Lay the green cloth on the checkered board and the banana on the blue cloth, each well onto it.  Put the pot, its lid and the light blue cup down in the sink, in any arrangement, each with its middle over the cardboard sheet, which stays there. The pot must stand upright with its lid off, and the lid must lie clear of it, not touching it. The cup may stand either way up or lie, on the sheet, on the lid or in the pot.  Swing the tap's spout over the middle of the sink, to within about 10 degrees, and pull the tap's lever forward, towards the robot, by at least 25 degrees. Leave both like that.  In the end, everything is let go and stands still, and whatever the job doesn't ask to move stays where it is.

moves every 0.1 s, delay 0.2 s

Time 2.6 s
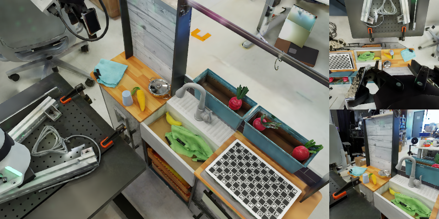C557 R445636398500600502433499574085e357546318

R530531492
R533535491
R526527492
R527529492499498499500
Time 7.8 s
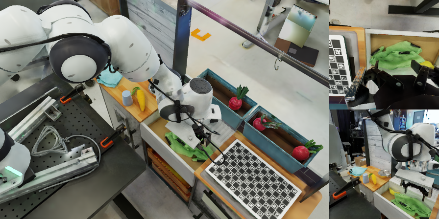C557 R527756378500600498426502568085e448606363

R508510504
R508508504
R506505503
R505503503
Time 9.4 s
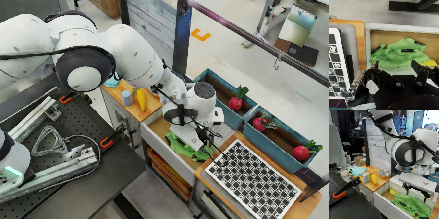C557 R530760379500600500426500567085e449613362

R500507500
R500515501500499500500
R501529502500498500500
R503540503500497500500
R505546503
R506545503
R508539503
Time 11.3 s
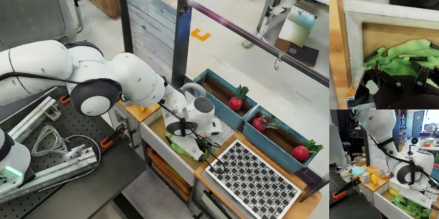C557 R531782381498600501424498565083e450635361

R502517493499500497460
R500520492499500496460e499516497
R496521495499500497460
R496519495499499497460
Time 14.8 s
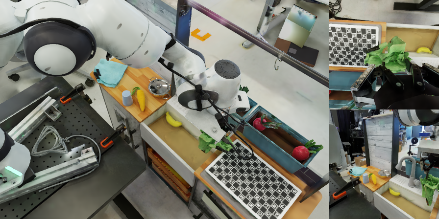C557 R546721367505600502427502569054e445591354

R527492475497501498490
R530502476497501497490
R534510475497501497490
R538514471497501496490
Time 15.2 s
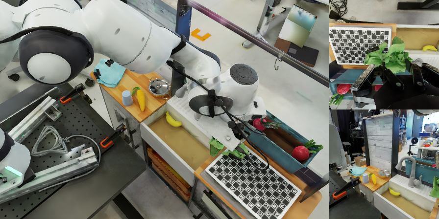C557 R554716358507600503429503570054e447592349

R531512476497500497490
R531517475498500496490
R532520475498500495490
R532521476498500494490
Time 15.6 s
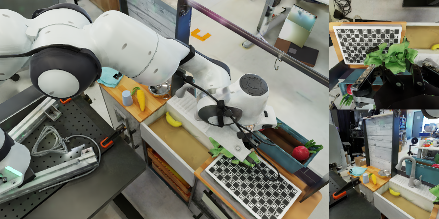C557 R562720351509600502430505571054e450599346

R534526475498500493490
R535530475499500491490
R532527479499500491490
R532529480499500491490
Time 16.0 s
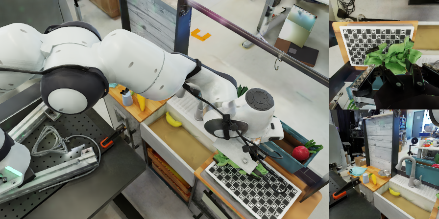C557 R568726343513599501430509571054e453608343

R532527482500500491490
R531525484500500491490
R525517489500500492490
R523515491500500492490
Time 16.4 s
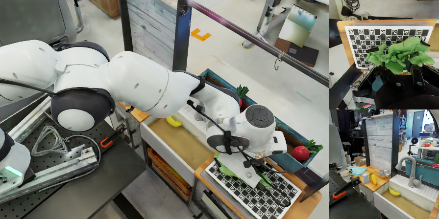C557 R574734336519598500431513571054e454619340

R521512493501499493490
R520510494501499493490
R518510494500499494490
R517509494500500494490
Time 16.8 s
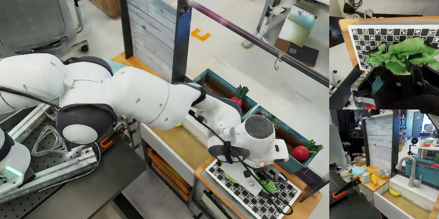C557 R578739333523597500432516571054e455627338

R515508496500500495490
R514507497500500495490
R513507497500500495490
R512507497500500496490
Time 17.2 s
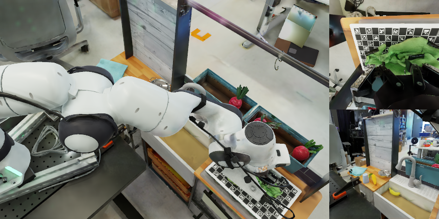C557 R581741331525597500432518571054e454633336

R510505498500500497517
R507503499500499497517
R505502500500499498517
R504500501500499498510
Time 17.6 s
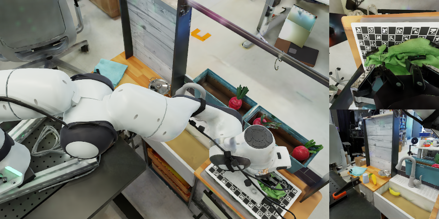C557 R583743330528596500433519571061e454638335

R504499502
R504499502
R503500501
R502501500
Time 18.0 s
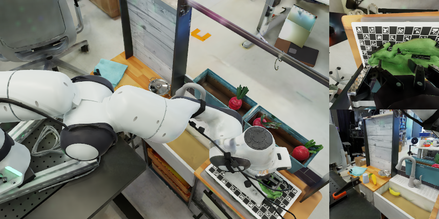C557 R583743330528596501432519571071e454639335

R502501499
hold
hold
hold
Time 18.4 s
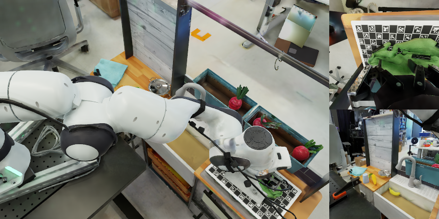C557 R583743330529596501432520571071e453639335

hold
hold
hold
hold
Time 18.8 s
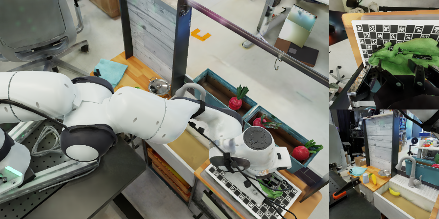C557 R584743330529596501432520571071e453640335

hold
hold
hold
R497491501500501501500
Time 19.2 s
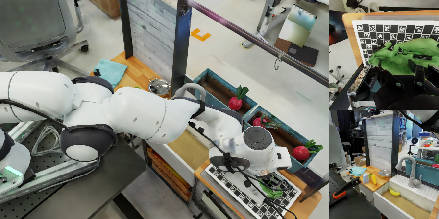C557 R584743330529596501432520571071e453640335

R494482501
R485467505500502503500
R474454509500503505500
R461457518500503507500
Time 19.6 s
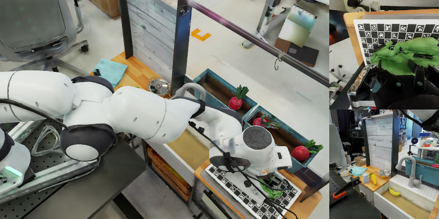C557 R585741330531595501433521571071e454637335

R450464525500503508500
R441474528500504509500
R446484520500504507500
R445490518500504507500
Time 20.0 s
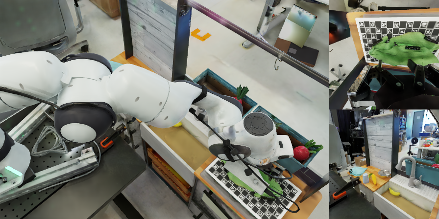C557 R580730337528596501432519571071e454620339

R445492516500505506500
R443493519500505506500
R451492515499505505500
R450490517499505505500
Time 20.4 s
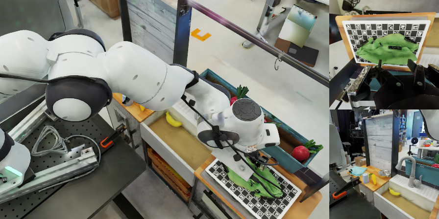C557 R569730345524597501432516572071e453608344

R449489517499506504500
R447489517499506504500
R453489512499506504500
R452489512499506504500
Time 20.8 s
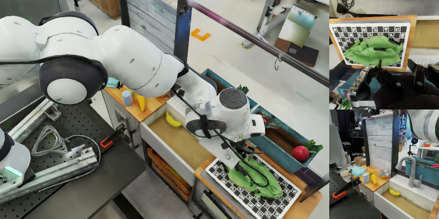C557 R560731353521598501432514572071e451601348

R452489512499506504500
R449489514499506504500
R455489510500506503500
R454489511500506503500
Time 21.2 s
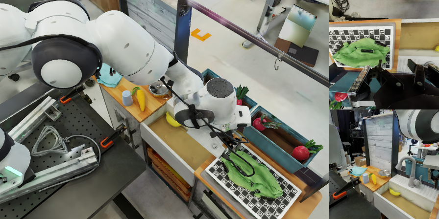C557 R550731361518598501433512573071e448595353

R453489511499506503500
R449490513499506504500
R456489510499506503500
R456489510499506503500
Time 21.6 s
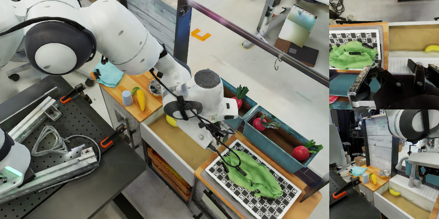C557 R539731370515599501433510574071e444590358

R455489510499506503500
R451490512499507503500
R458489508499506503500
R457489508499506503500e480475508
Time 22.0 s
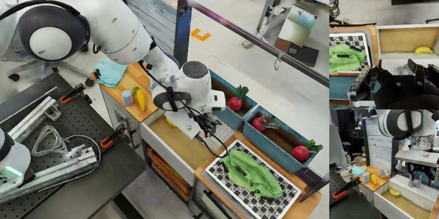C557 R529731378513599500434508575071e440586362

R456489509500507503500
R452490511500507503500
R458490508499506503500
R456490509499505503500
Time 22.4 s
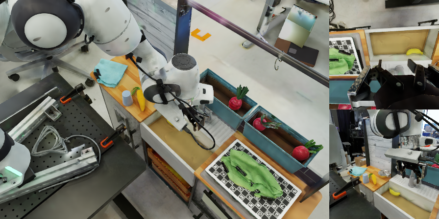C557 R521732384510599500435506576071e437583365

R455490511499505503500
R452490512499506503500
R459490508499506502500
R458490509500506502500
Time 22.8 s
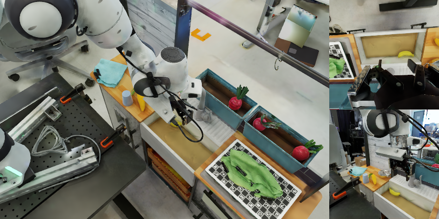C557 R509732392507600500436504577071e433580369

R457491509500506502500
R454491511500506503500
R460491508500506502500
R459491510500506502500
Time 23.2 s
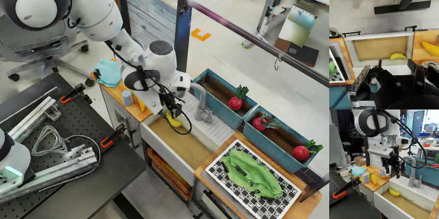C557 R499733399505600500436503577071e429578373

R458491512500506502500
R455492514500506503500
R462492510500506502500
R462492511500506502500
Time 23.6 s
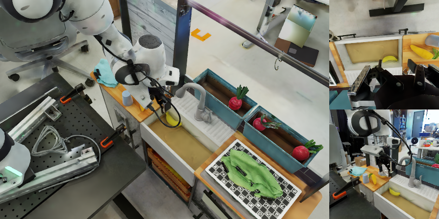C557 R489733407503600500437502578071e425577377

R461493512500506502500
R458494515500506502500
R464493510500506501500
R464493511499506501500
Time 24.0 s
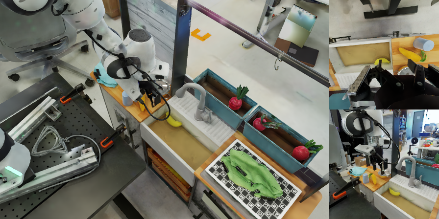C557 R479734415501600500437501578071e421576380

R464494512499506501500
R463494514499506501500
R468494510499506501500
R471495508499506501500
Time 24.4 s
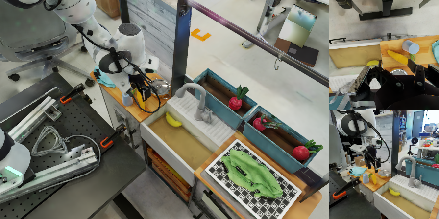C557 R470735423501600500438500578071e417576384

R476495505499506500500
R479496503499506500500
R482497501499505500500
R485497498499505500500
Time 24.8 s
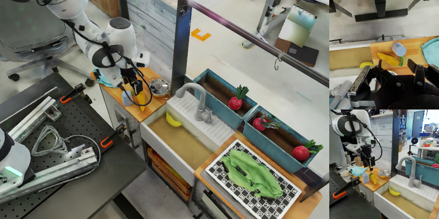C557 R462735430500600500438500579071e413576388

R489497496499505500500
R491498494499505500500
R491498494499506500500
R491499494499506500500
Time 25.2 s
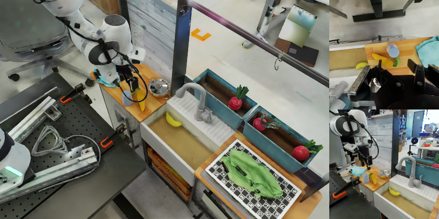C557 R459735433500600500438500579071e411576389

R491499495499505500500
R493499494499505500500
R495499492499505500500
R497499490499505500500
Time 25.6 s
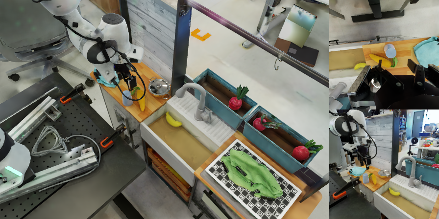C557 R456735435500600500438500579071e410576390

R499499489499505500500
R499499489499505500500
R499498490499504500500
R500498492
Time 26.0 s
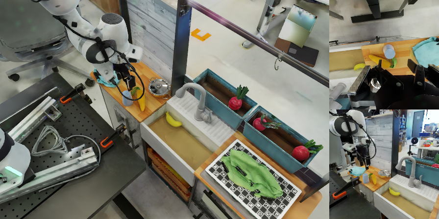C557 R456735435499600500440499580071e410576390

R500497496
R499496498
R499496500
R499496500
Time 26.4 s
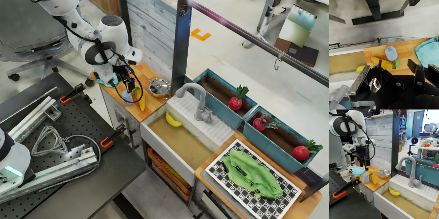C557 R456736433500600499442500581071e409576390

R499496500
R500497500
hold
hold
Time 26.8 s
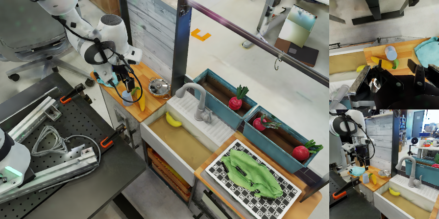C557 R456735433500600500442500581071e409575390

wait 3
R500509500
R500517500
R501529500
R501537501
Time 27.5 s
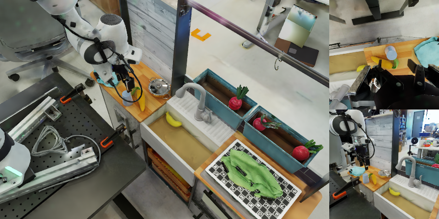C557 R456735432500600500442500581071e409576390

R503540505
R504535508
R505531509
R506527509
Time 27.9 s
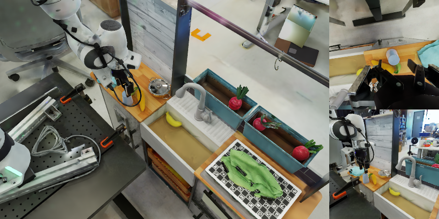C557 R454742431500600498442502581071e410580393

R506525509
R505523508
R505522508
R504521508
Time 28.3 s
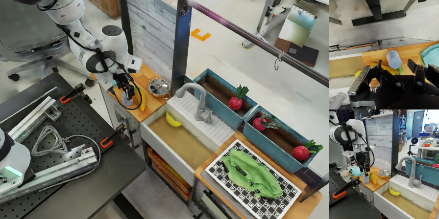C557 R455747431500600498442502582071e412584395

R504521508
R504520508
R504517508502500500460
R504514507502500500460
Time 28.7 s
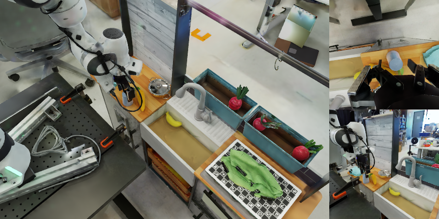C557 R455750431500600498442502582071e413587396

R503512507503500500460
R503511507502499500460
R502510507502499501460
R502510506502499501461
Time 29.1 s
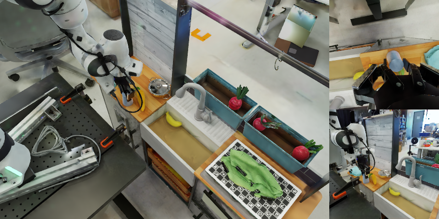C557 R455751431500600498443502582043e414588396

R502510506502499501461
R502510505502499500461
R502510505
R501510505
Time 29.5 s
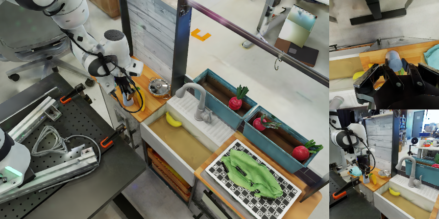C557 R456751432500600499443501582039e414588396

R501510504
R501510504
R501510504
R501510504
R501510504
R501510504
R501510504
R501510504
R501510504
R501510504
R501501503
R501493502
R502476501
R502459499
R514450485500505501490
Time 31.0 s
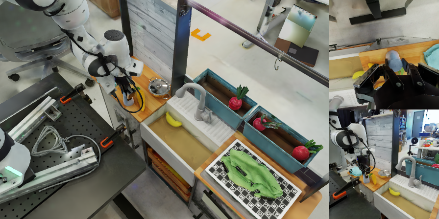C557 R456750432500600500442501582039e414586395

R523446469498510502490
R529460459497514502490
R531476456497516502490
R529490458497517502490
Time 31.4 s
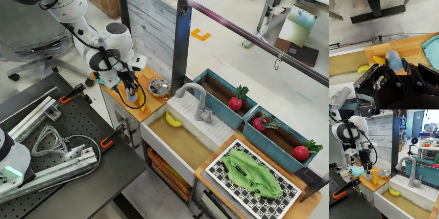C557 R464739429502600500448501585039e414581391

R518497469498513502490
R518501473498513502490
R521503474498514502490
R528506471498515502490
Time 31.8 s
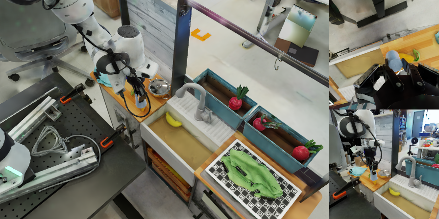C557 R473737418501600499461502592039e417578386

R523506478498512502490
R527508478498513502490
R530509478498514502490
R534510475498516502490
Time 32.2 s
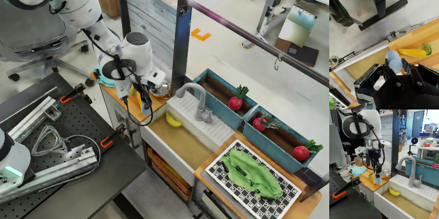C557 R480738410500600498472502596039e421579384

R527509481498512502490
R529510480498513502490
R531511479498514502490
R535511476498516502490
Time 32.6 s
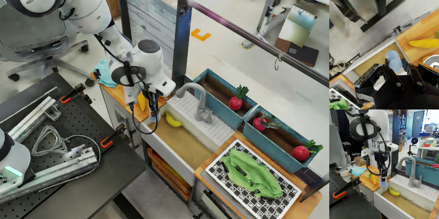C557 R488740402499600497485503599039e425582383

R528510481498512502490
R529510480498513502490
R531511480498514501490
R535512477498516501490
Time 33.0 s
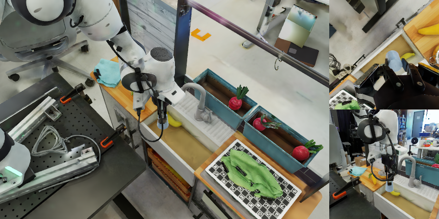C557 R496742395498600496496504600039e429586381

R528510482499512501490
R530511480499512502490
R532511479498514502490
R537511476498516502490
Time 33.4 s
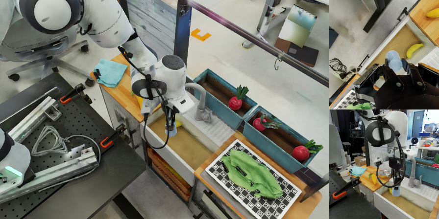C557 R505744388498600495509505599039e433590380

R530510482498512502490
R530513481498513501490
R531516480498515501490
R535518477498517502490
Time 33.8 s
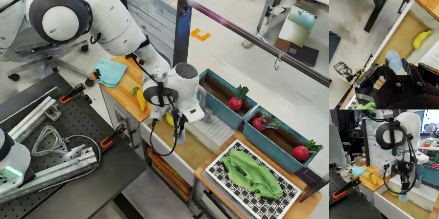C557 R514747380497600494523506597039e438597377

R528515482498513502490
R527521483498513502490
R526528484498515501490
R527533483498516501490
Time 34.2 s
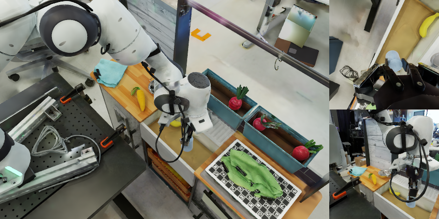C557 R522751373495600494536508593039e442604374

R524539484498516501490
R520540487498514501490
R516537491498512501490
R513531495498510501490
